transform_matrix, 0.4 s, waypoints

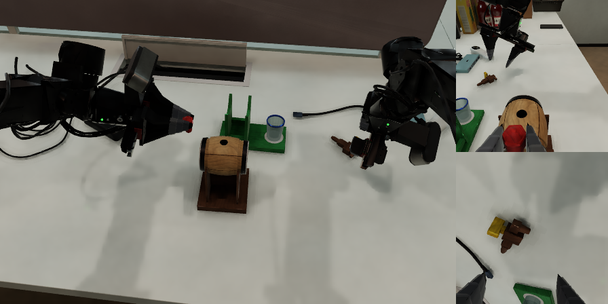R 523 -243 76, 37 15 -92, -90 29 -32, 54. L 429 65 177, 5 -98 -19, -100 -5 -1, 17. Camera -37 -53 611, 68 7 -73, 11 -99 0
right matrix: -0.221 -0.902 0.371 0.523 -0.944 0.294 0.151 -0.243 -0.245 -0.317 -0.916 0.076; gripper: 0.054
left matrix: 0.003 -0.999 0.051 0.429 -0.187 -0.050 -0.981 0.065 0.982 -0.007 -0.187 0.177; gripper: 0.017

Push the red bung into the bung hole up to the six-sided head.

right matrix: -0.556 -0.756 0.345 0.552 -0.760 0.630 0.157 -0.252 -0.336 -0.175 -0.925 0.060; gripper: 0.053
left matrix: 0.007 -0.999 0.036 0.428 -0.174 -0.037 -0.984 0.065 0.985 0.001 -0.174 0.175; gripper: 0.003
